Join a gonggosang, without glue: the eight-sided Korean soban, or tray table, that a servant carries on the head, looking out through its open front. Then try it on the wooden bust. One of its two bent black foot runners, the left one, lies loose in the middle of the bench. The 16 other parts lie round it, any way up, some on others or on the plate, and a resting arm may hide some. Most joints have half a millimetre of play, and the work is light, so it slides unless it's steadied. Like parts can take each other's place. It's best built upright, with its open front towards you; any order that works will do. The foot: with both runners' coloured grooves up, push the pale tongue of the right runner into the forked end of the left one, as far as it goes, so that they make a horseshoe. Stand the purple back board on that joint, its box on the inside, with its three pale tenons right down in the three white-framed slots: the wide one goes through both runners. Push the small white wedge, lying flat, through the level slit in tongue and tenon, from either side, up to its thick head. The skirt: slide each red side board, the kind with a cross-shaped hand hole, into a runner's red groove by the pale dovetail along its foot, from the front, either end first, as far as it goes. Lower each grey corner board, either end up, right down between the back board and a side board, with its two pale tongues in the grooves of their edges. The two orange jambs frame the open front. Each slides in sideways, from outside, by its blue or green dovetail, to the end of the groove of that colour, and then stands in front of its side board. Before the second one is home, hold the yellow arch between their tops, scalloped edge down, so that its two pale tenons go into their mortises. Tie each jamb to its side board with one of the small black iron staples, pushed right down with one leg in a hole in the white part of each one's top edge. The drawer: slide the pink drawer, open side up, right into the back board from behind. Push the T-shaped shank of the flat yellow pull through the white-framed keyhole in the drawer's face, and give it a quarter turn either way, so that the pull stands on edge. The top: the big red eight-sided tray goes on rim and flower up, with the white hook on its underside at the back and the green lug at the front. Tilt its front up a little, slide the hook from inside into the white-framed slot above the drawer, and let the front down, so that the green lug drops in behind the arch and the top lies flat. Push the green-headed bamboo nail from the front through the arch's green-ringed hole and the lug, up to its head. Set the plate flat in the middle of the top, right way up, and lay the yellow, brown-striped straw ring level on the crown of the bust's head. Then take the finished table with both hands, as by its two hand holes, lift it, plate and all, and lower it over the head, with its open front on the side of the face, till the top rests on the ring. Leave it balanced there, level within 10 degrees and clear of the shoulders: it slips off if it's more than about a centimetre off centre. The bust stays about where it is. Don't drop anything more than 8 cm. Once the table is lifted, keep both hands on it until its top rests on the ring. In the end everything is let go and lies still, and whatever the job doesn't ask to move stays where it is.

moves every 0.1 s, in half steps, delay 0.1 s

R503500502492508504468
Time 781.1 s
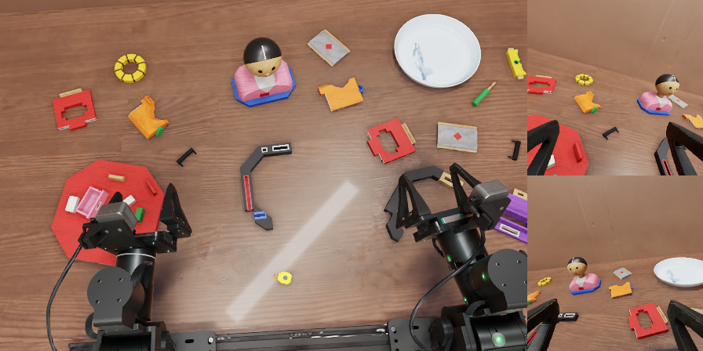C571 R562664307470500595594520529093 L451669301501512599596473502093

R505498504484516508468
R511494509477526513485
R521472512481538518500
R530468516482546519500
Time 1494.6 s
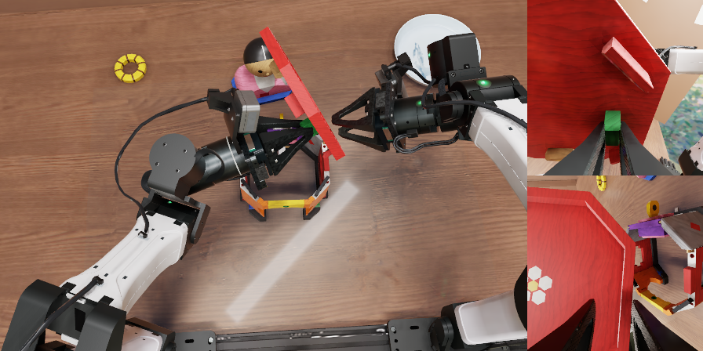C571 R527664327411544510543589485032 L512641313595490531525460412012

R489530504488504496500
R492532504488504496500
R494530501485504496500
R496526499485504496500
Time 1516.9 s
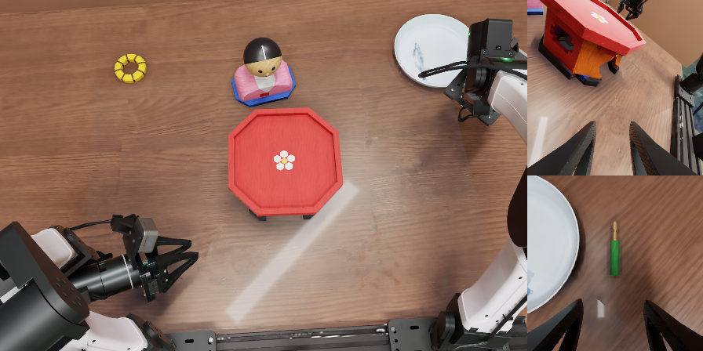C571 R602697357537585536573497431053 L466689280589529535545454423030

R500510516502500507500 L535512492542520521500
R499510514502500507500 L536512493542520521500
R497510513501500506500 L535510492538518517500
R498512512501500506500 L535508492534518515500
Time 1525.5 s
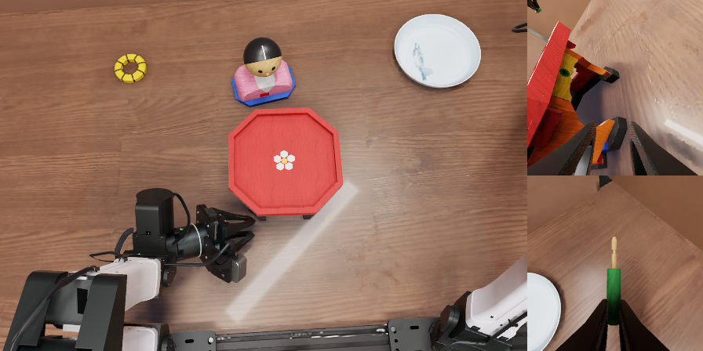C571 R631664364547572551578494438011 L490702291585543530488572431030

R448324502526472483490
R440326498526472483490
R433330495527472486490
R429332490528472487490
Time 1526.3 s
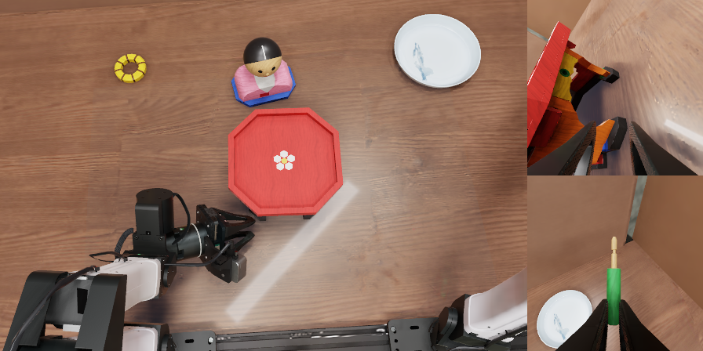C571 R617618364542552574589493455011 L490702291585543530488572431030

R391362464527468501490
R385370462528468507490
R387396459524468509490
R396414458521472512490
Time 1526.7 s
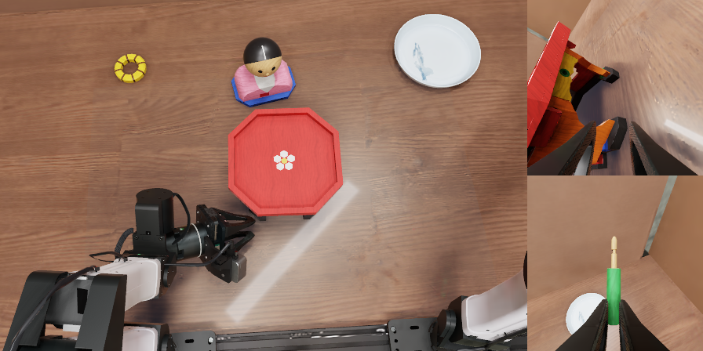C571 R604604361533546582594495465011 L490702291585543530488572431030

R402432456519474515490
R404456457513476516490
R405478455508476519490
R404498454502476520490
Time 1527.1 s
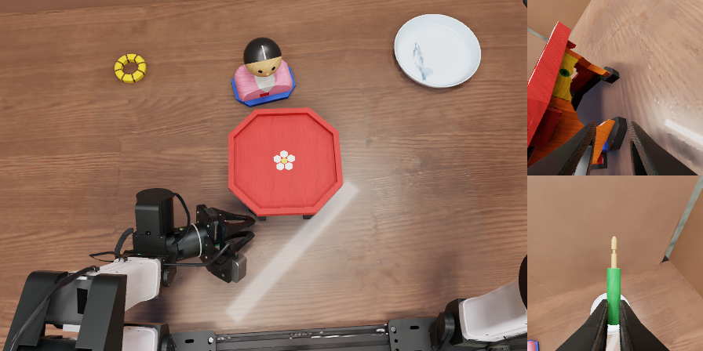C571 R587595357519542589598502478011 L490702291585543530488572431030

R431508465499482517490
R431514465499482517490
R423516462501482518490
R412510456502478520490
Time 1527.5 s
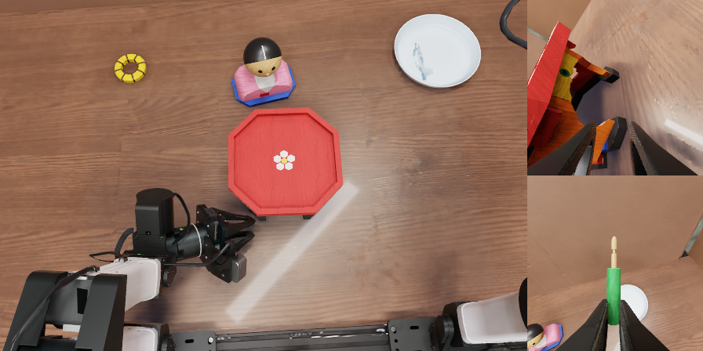C571 R576598353509544589599508486011 L490702291585543530488572431030

R416510448502482520490
R423520446501484518490
R429526448499486517490
R436532449496488518490
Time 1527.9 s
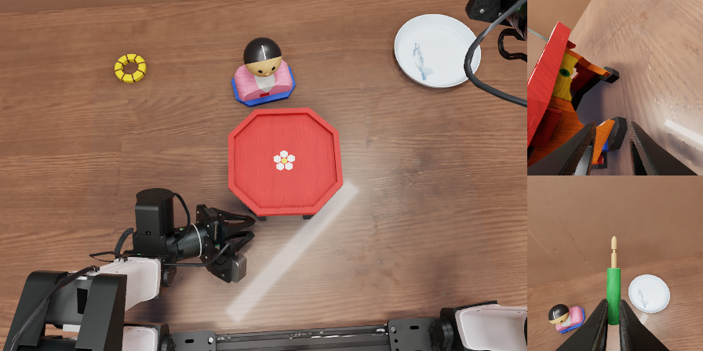C571 R563602347497546589599515496011 L490702291585543530488572431030

R439538449495490516490
R437542447495490516490
R460524460497494513490
R463526460497494513490
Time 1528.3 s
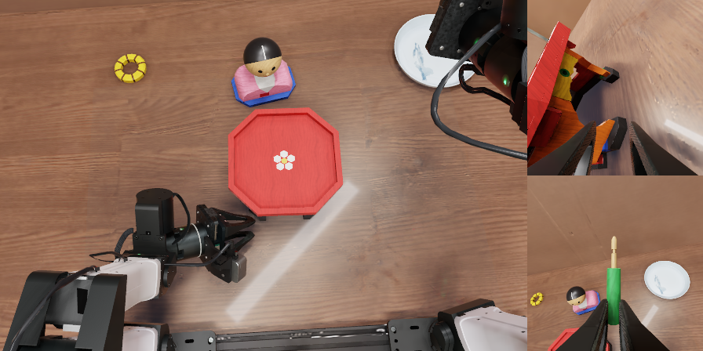C571 R554609342489549586598520501011 L490702291585543530488572431030

R459536455497494513490
R447548445493490515490
R466532460496494512490
R467532461496496512490
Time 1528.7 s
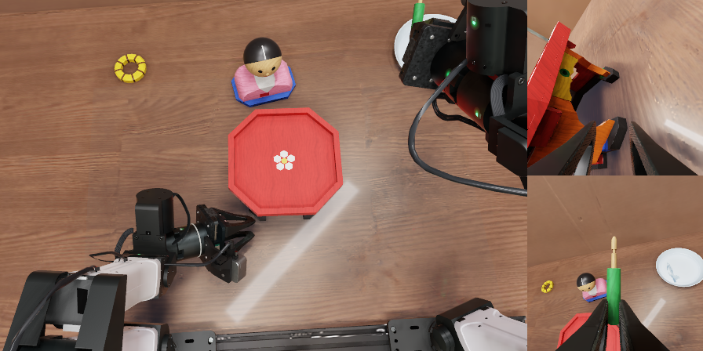C571 R546615336483552584597524505011 L490702291585543530488572431030

R464540456494494511490
R454552445491492511490
R471534462496496512490
R473536460496498512490
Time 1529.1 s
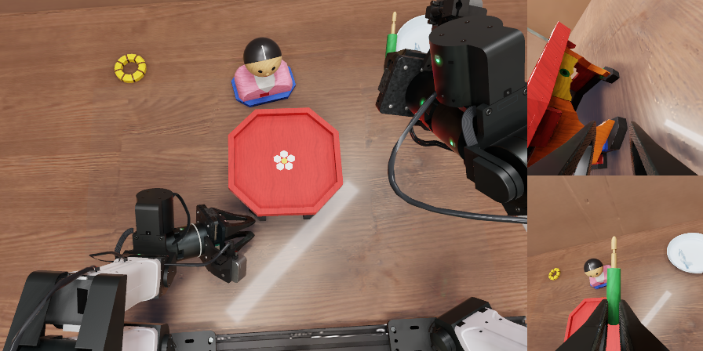C571 R539623330477556580596528508011 L490702291585543530488572431030

R469544455494496511490
R461556446491494511490
R476538460495498509490
R478540460494498508490
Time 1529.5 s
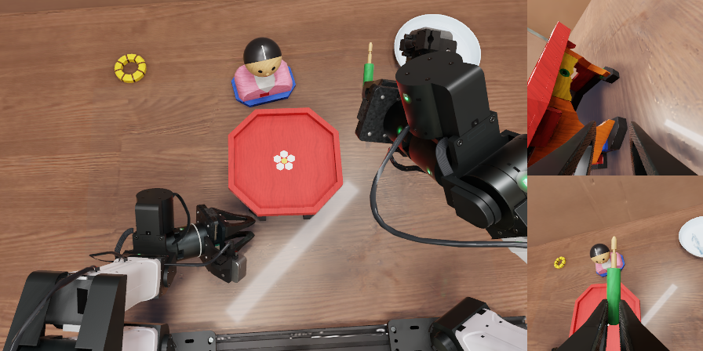C571 R533631324473559576595531509011 L490702291585543530488572431030

R476546456493498509490
R468560447490496510490
R480542461494498508490
R483542461494498508490
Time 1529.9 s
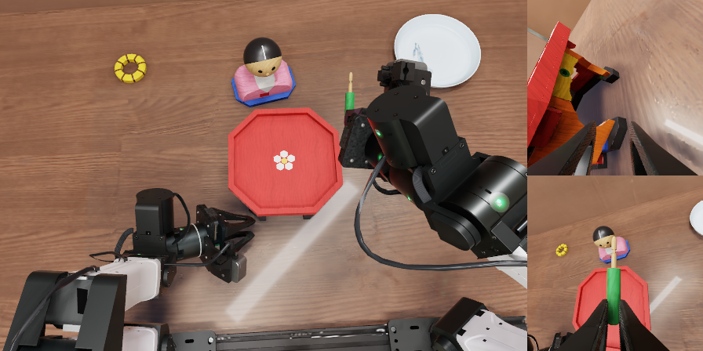C571 R528639318470562572594533510011 L490702291585543530488572431030

R479548455493498509490
R474562446491496508490
R472568445489498507490
R477570446489500507490
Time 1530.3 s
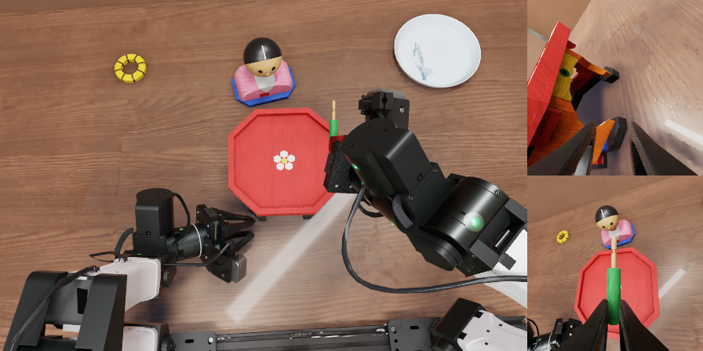C571 R523648311467565568593535511011 L490702291585543530488572431030

R478568447488500508490
R481570449489502507490
R483572451489502504490
R486576453488502503490
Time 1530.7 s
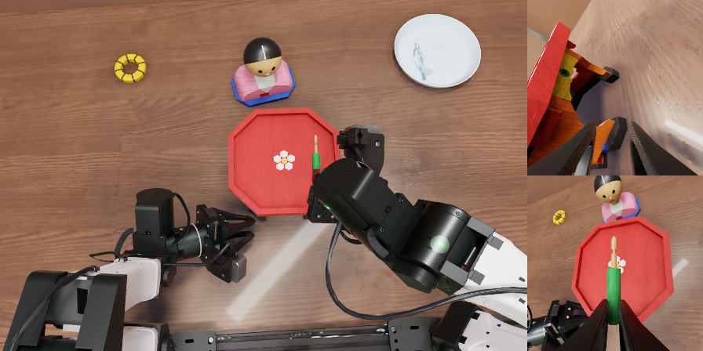C571 R518659303465569563593536511011 L490702291585543530488572431030

R492562465490502503490
R493566461490502500490
R490574454490500500490
R490584448488500498490
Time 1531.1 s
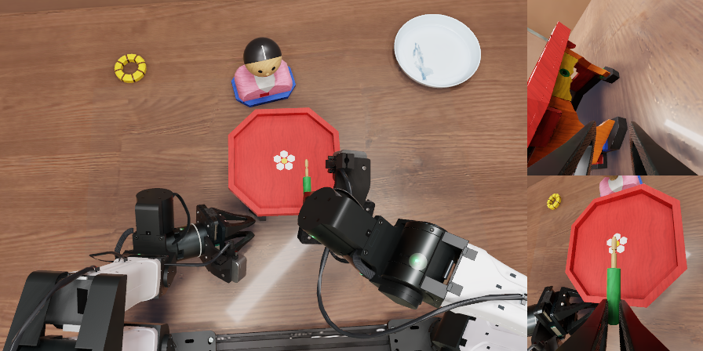C571 R516667298465572560592537510011 L490702291585543530488572431030

R497566462490502500490
R499564463490504500490
R498568460490504500490
R500576454490502497490
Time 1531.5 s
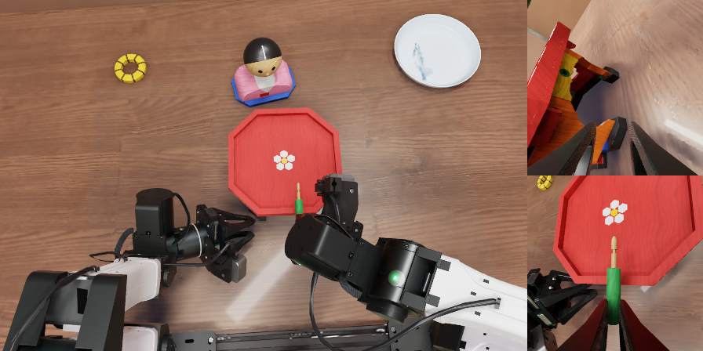C571 R513678291464575556592537509011 L490702291585543530488572431030

R506564464492502497490
R505552471494504498490
R506554469491502498490
R507562465488500496490
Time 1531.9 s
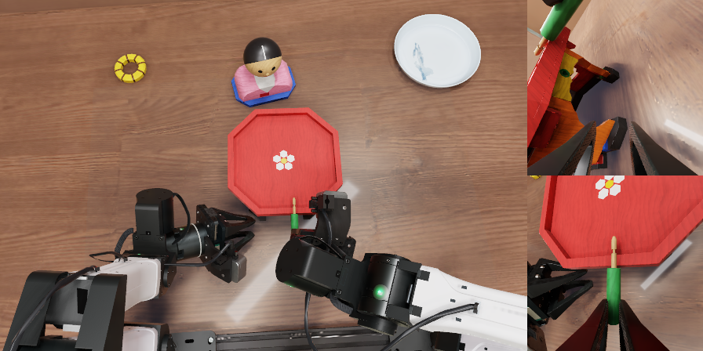C571 R511683287465575557592537508011 L490702291585543530488572431030

R511566463485496493490
R513566462482494491490
R503556467479490494490
R490546471477486497490
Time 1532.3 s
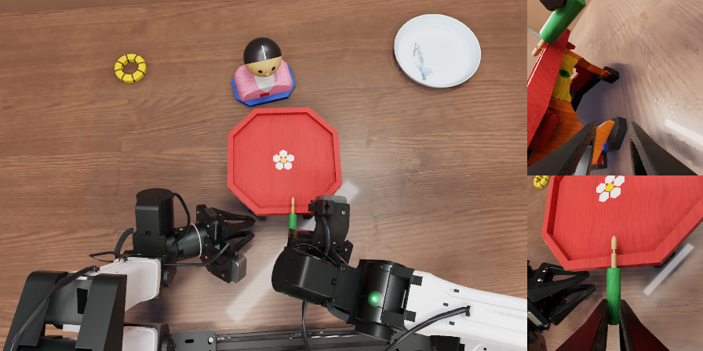C571 R510684287465572560592539506011 L490702291585543530488572431030

R492546471475486496490
R493546467475484496490
R495546465475486496490
R497546465477486494490
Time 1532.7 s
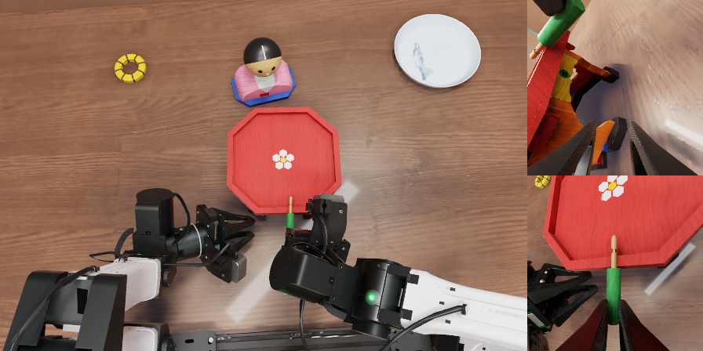C571 R509684288465572560592540506011 L490702291585543530488572431030

R497546465478486495490
R497546465478486495490
R497546465477486494490
R500546464477486494490
R499546466478486495490
R505508484491494498490
R510470503504502501490
R504470485490494500490
R491470467475486503490
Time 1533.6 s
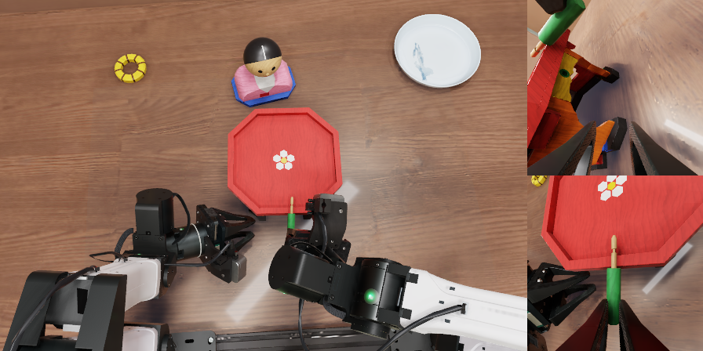C571 R510684287467574559593537506011 L490702290585543530488572431030

R491488450478488505490
R500510436486494504490
R506514451492498504490
R506526467496502505490
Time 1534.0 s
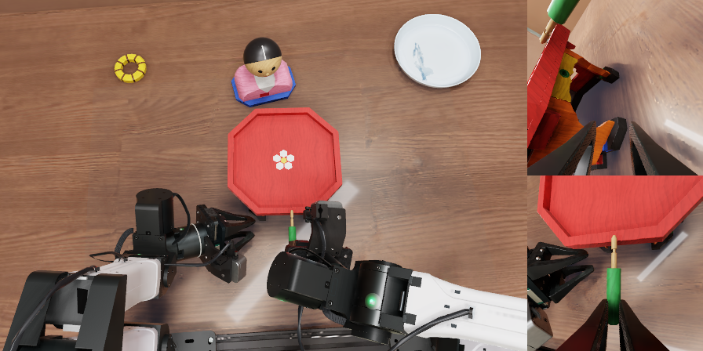C571 R510683281467580550594535507011 L490702290585543530488572431030

R509538479
R509546482
R512550492
R516548500497500495490
